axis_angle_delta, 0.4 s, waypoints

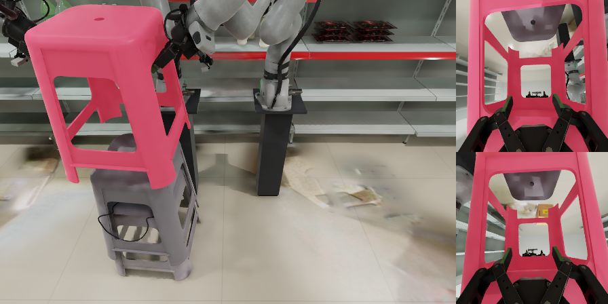R -447 197 1010, 8 76 -64, -100 8 -3, 86. L -433 466 1019, -13 -81 -58, 99 -14 -2, 86. Camera -1276 -33 1349, 77 0 -64, 0 -100 0

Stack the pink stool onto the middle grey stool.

right position: -0.3 2.7 0.6; rotation: 0.93 0.29 -0.24 3.1
left position: 0.7 -1.3 -1.7; rotation: -0.14 -0.31 0.94 3.7
